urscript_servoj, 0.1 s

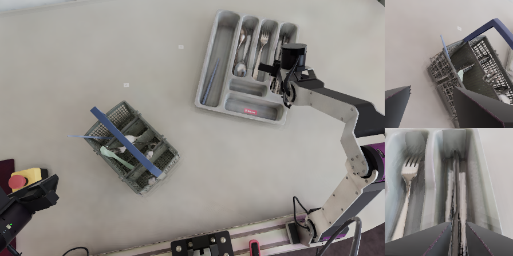R joints -2 117 63 7 16 19, 486 -364 51, 63 -32 -71, -45 -89 0, 14. L joints 23 52 50 -57 27 4, 234 301 220, 61 -22 -76, 7 -94 33, 43. Camera 147 -1 762, 26 -5 -96, -19 -98 0
servoj([-0.0307, 2.0419, 1.0930, 0.1295, 0.2754, 0.3314]) # right
rq_move(213) # right
servoj([0.4073, 0.8999, 0.8661, -0.9890, 0.4679, 0.0690]) # left
rq_move(129) # left

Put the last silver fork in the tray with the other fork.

servoj([-0.0268, 1.9715, 1.1079, 0.0480, 0.2756, 0.3340]) # right
rq_move(207) # right
servoj([0.3573, 1.0228, 0.9508, -1.0390, 0.5094, 0.1915]) # left
rq_move(125) # left
